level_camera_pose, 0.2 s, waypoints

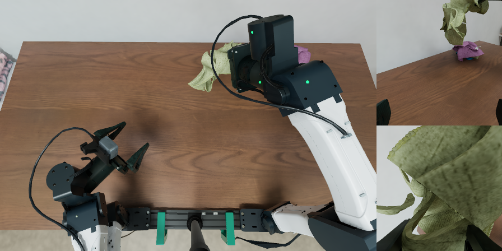R 121 448 335, -21 68 70, 23 73 -64, 44. L -142 541 162, 66 4 75, 75 -2 -66, 92. Camera 792, 1 94 34, 100 -1 0
R530612334479568570523573436044 L465635290566504575575498434092

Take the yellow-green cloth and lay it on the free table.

R530611334478568570523573436000 L465634290566504575575499434092
